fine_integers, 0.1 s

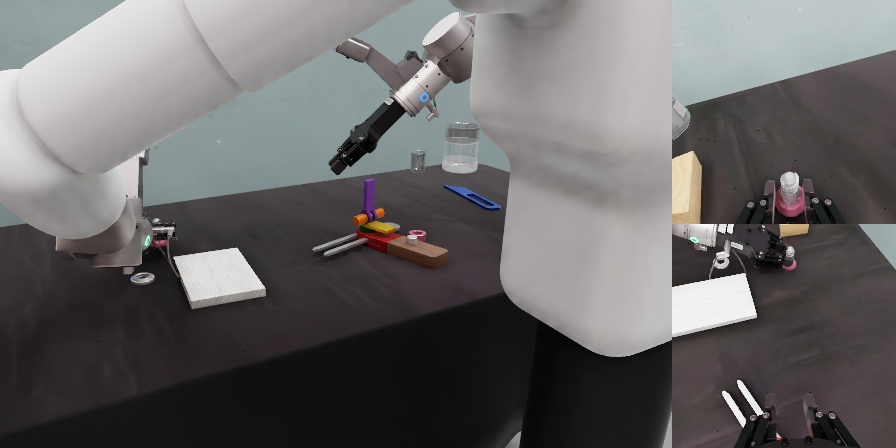R 512 16 132, 24 67 -70, 94 -35 -1, 28. L 632 292 23, 86 -37 -34, -39 -92 0, 27. Camera -321 454 366, 83 -44 -34, -46 -89 0
51183,1551,13240,-20962,-14518,-8662,2763,63211,29217,2290,23515,-4748,16449,2717

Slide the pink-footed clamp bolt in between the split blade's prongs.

51170,1562,13253,-20983,-14502,-8676,2822,63233,29240,2392,23557,-4678,16493,0
